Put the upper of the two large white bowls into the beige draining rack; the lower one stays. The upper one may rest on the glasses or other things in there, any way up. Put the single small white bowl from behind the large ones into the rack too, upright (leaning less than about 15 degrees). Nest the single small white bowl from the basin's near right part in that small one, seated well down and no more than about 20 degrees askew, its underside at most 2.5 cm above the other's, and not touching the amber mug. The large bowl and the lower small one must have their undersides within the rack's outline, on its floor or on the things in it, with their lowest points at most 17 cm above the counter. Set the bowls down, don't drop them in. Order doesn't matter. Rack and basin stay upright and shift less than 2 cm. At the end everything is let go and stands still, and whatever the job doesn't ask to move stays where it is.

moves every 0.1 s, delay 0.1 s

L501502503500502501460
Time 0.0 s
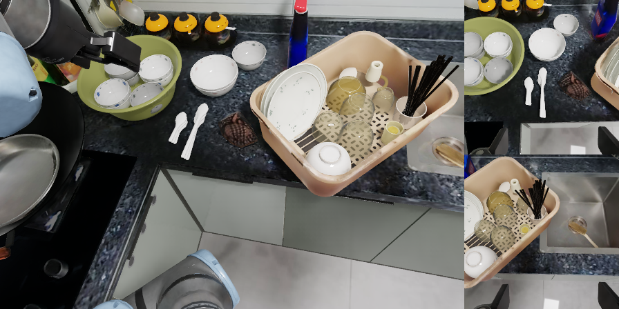C558 R590586314509587549598500482087 L441585349511587547597500478088

L502505507500505502460
L504512516500511505460
L506519525501517508490
L509531537501527512460
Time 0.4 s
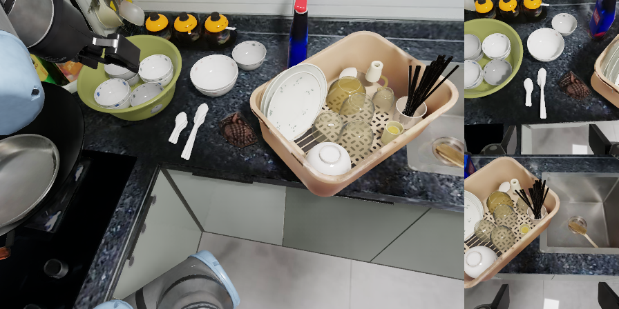C558 R590586314509587549598500482087 L442587351512588547596502472058

L511541546502535516467
L514554554502543519477
L515565559502549522477
L516573561502553524489
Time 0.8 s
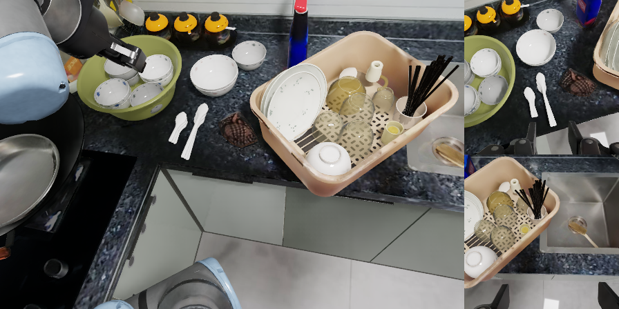C558 R590586314509587549598500482087 L445599364514589544579517441025

L516578561502555525500
L516581561502556525500
L516583560503557525500
L516584560503557525500
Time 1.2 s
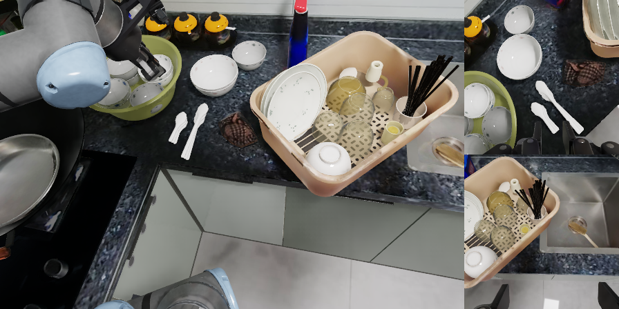C558 R590586314509587549598500482087 L448616377514591539545529416025

L516584559503557526500
L516583560502552524500
L516581560502548522500
L515571559501536516500
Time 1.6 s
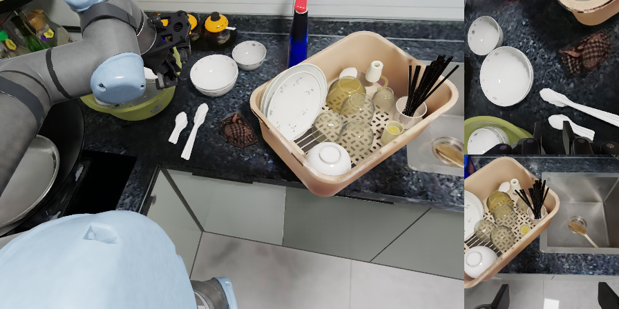C558 R590586314509587549598500482087 L452636392512593535496535407025

L515563557501525511500
L512548547501515507500
L510536537501509504500
L506523525501505502500
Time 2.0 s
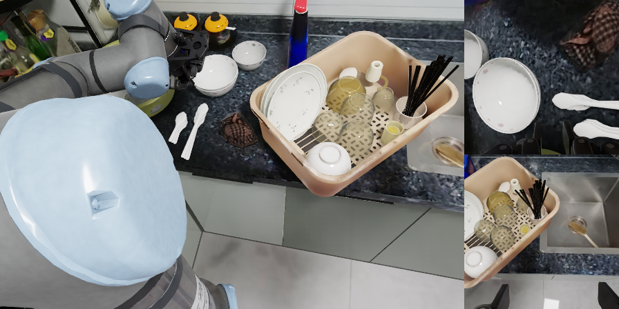C558 R590586314509587549598500482087 L455651405511594533474535410025

L504513515
L502506509
L501503505
L500501503
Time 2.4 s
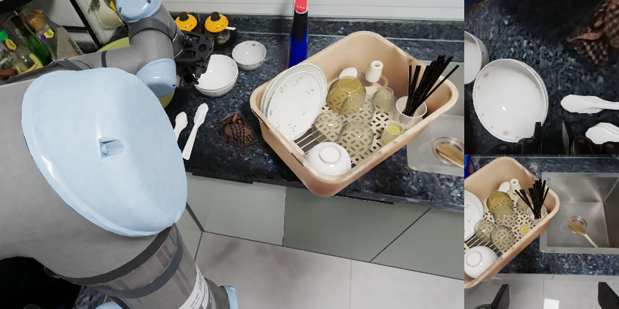C558 R590586314509587549598500482087 L456653408511594533472535411025

hold
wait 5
L501505502
L502511505500499501500
L505527512
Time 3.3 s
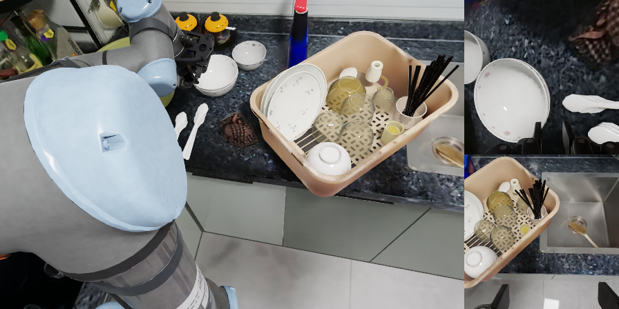C558 R590586314509587549598500482087 L456654409511594533472535411025

L507542519500497502500
L508550522
L508554522
L506547518
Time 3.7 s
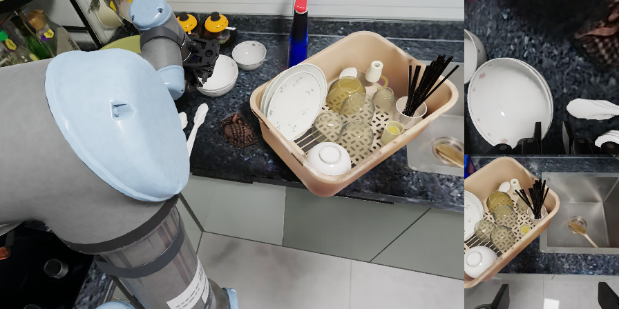C558 R590586314509587549598500482087 L458665414509594534473535410025

L505539514
L503528510
L502519507
L501512504
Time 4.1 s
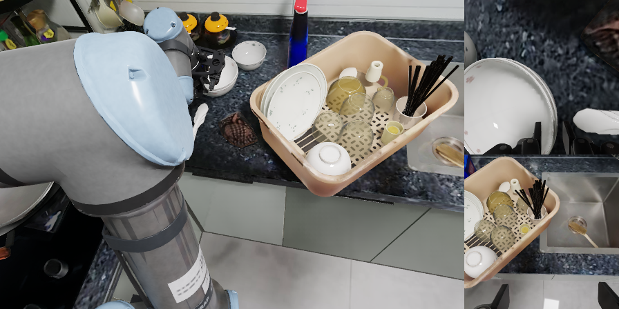C558 R590586314509587549598500482087 L459673416508594534473535410025

L500507502
L500505501500500500476
L500503501500500500476
L500502501500500500476
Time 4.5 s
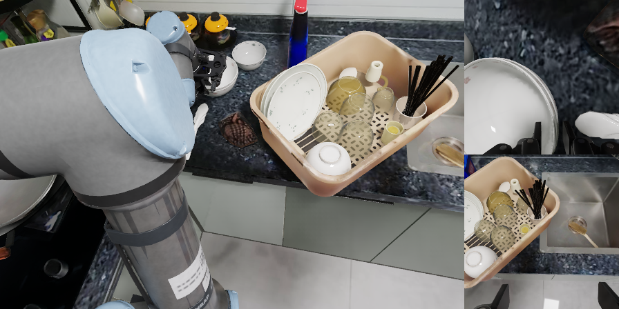C558 R590586314509587549598500482087 L459674417508594534473535410017

hold
L500501500500500500490
hold
hold
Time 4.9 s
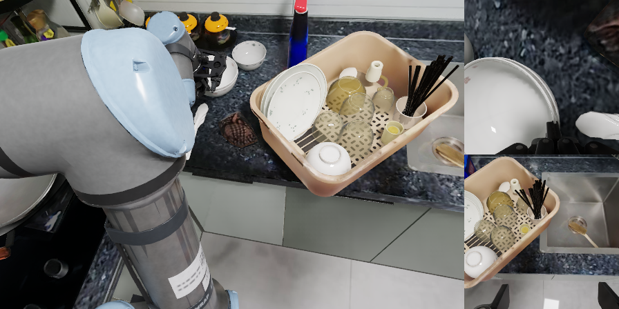C558 R590586314509587549598500482087 L459674417508594534473535410002

L500496499
L500492499
L500479499501500500498
L500466500
L500454501503500499498
L500448502504500499498
L500453501504500499498
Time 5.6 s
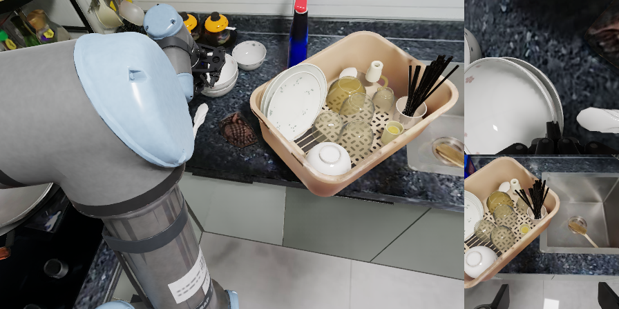C558 R590586314509587549598500482087 L459665417509593535473536411002

L500461501504500499498
L500473501
L499482501
L499489501
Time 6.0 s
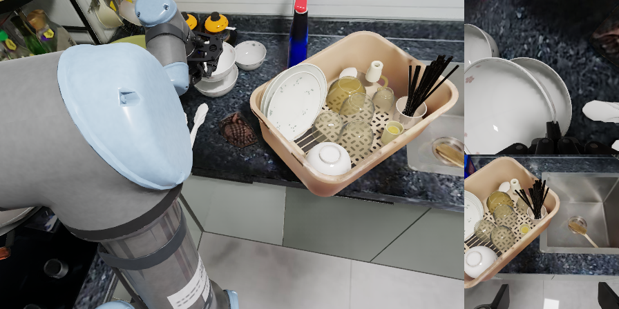C558 R590586314509587549598500482087 L459659417509592537474538411002

L499493501
L499495501
L499496501
L499497500
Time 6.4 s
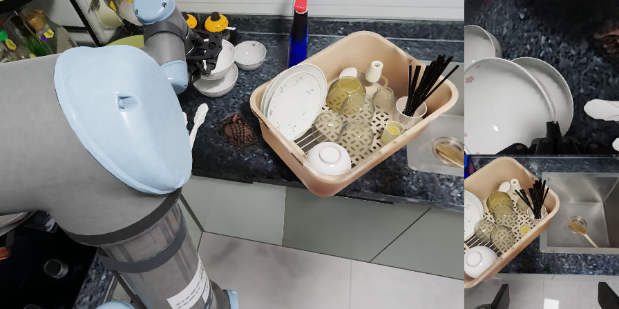C558 R590586314509587549598500482087 L459657417510592538474539412002

L500498500
hold
hold
hold
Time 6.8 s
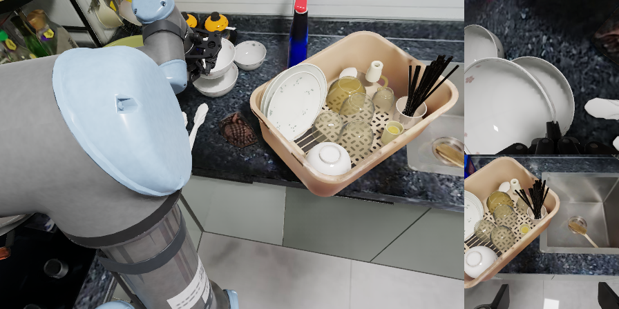C558 R590586314509587549598500482087 L459656417510592538474539412002

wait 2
L502495498
L505489496
L514473490
L522458485499501500498
L538441478498501500498
L551429472
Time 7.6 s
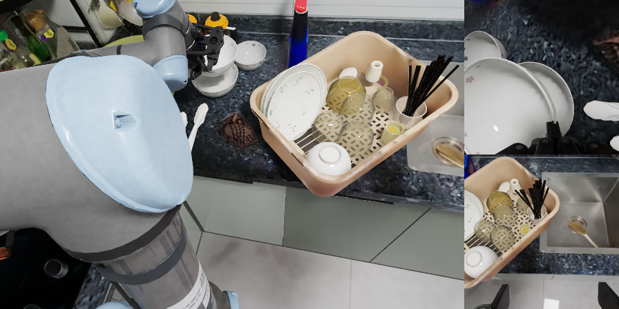C558 R590586314509587549598500482087 L462650415510592537473539412002

L566425467498501499498
L576424464498502499498
L585428463498502499498
L591433463497502499498
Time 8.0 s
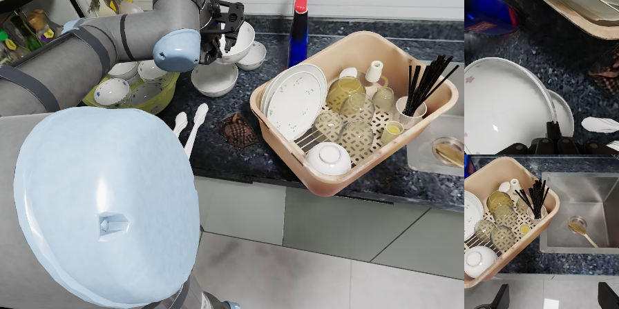C558 R590586314509587549598500482087 L481630406511593535472537411002

L598441463497502500498
L602447463497502500498
L607459464
L610468465498502500498
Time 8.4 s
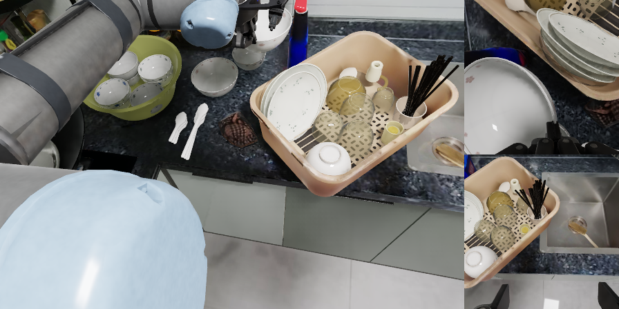C558 R590586314509587549598500482087 L506617397512594533471535411002

L613486468
L614500471498502499498
L611522476
L606540480
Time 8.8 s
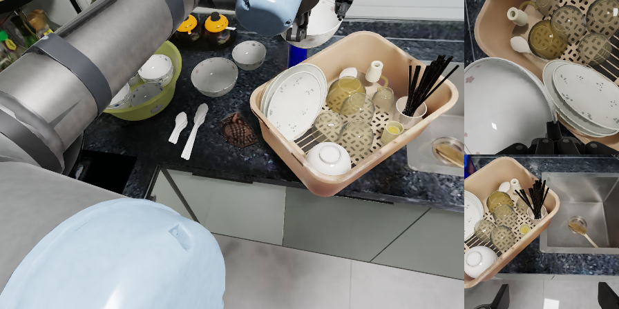C558 R590586314509587549598500482087 L533616391513594532470534411002

L591553486
L577561491499500500498
L556554495
L540546498
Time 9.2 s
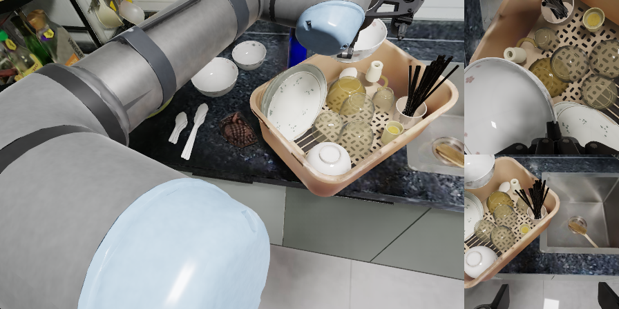C558 R590586314509587549598500482087 L550628388513594531470533411002

L525531499
L515519500
L508510500
L504505501
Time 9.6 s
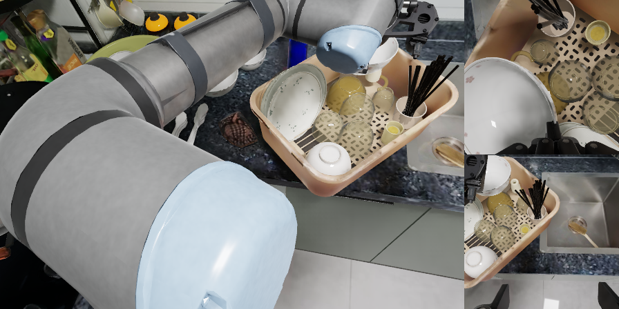C558 R590586314509587549598500482087 L556635388513594530470533410002

L502503501
hold
hold
hold
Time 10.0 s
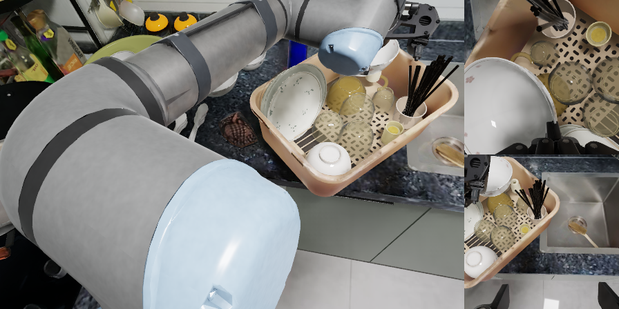C558 R590586314509587549598500482087 L557635388513594530470533411002

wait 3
L499505499
L499511499
L499526498
L498540498
L498545498
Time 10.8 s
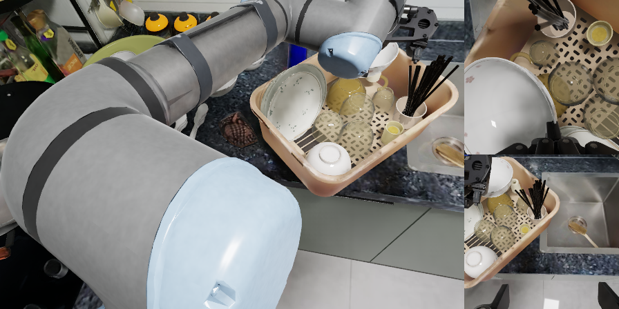C558 R590586314509587549598500482087 L557639388513594531470533411002

L498546498
L499540499
L499533499
L499524499
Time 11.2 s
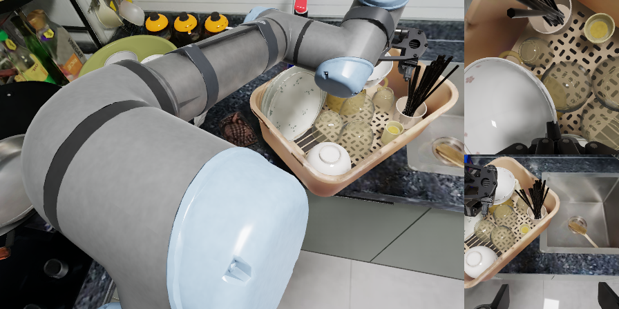C558 R590586314509587549598500482087 L557650388513594531470533411002

L499517499
L499512499
L499508499
L499506499500501500522
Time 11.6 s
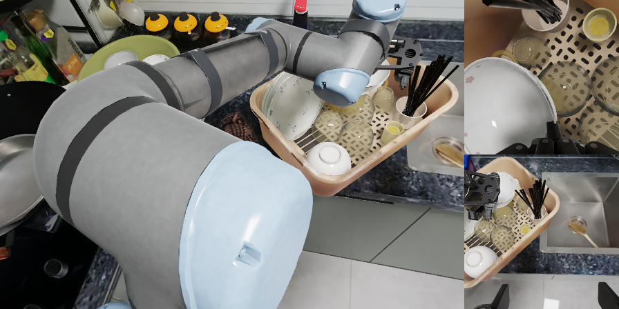C558 R590586314509587549598500482087 L557653388513594531470533411002

L499505499500501500522
L499503499500501500522
L499503499500500500522
L499503499499500500509
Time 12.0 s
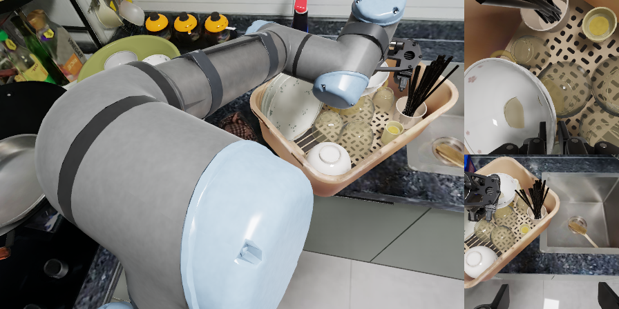C558 R590586314509587549598500482087 L557653388513594531469534411024

L499502499
L499502499
L499502499
hold
hold
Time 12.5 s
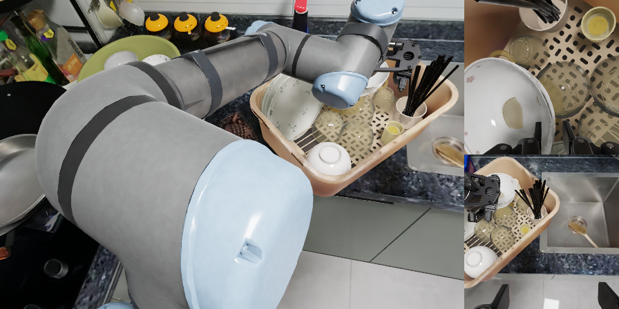C558 R590586314509587549598500482087 L556654387513594530470533411024

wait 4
L500493500
L499486499
L496476499
L494467500501499500500
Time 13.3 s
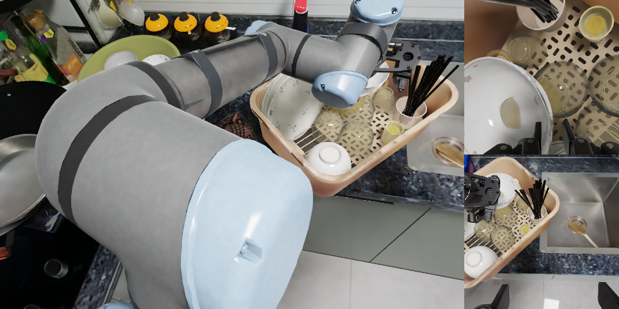C558 R590586314509587549598500482087 L556652387513595530470532410024

L483458508500497500500
L473453515500495500500
L455450530500492501500
L441449541500490501500
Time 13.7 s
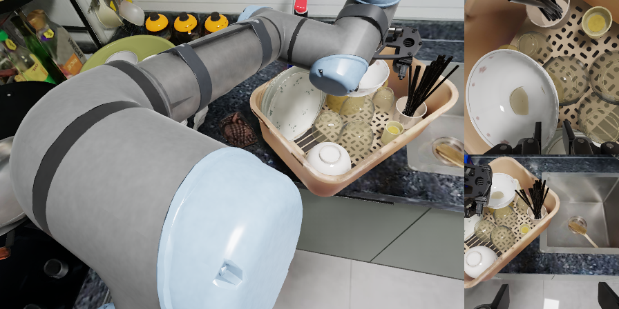C558 R590586314509587549598500482087 L552644389512595530472532410024

L427456555499488501500
L416464564499487501500
L410478571499486501500
L406490575499486501500
